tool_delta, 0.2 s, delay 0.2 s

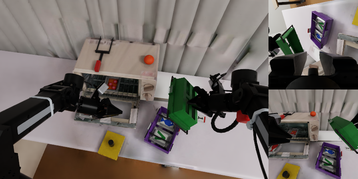R 204 571 300, -56 75 37, -70 -66 27, 16. L -62 598 277, 86 52 2, -51 84 20, 29. Camera 793, 0 84 53, 100 0 0

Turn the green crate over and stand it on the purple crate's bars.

R536543484478504507484 L490486502514495485501
